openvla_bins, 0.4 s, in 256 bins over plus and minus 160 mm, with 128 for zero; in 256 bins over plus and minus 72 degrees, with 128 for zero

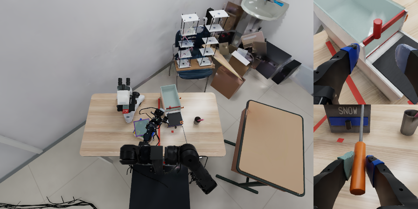R 237 330 1225, -15 -77 63, 99 -15 5, 14. L 69 55 1265, 55 -52 66, 81 52 -26, 44. Camera 1354, -2 -47 -88

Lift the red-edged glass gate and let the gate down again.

128 128 128 128 128 128 0 129 127 129 128 129 127 112
